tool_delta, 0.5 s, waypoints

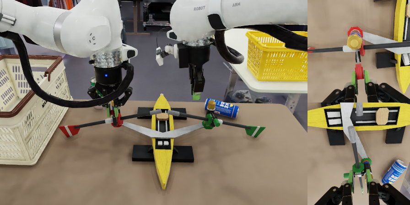R 140 392 634, 10 100 -1, -1 1 100, 27. L -124 438 594, 0 100 -1, 100 0 1, 16. Camera 585, 1 56 83, 100 -2 0

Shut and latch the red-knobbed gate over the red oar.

R500500500500500500499 L480500533500501499484
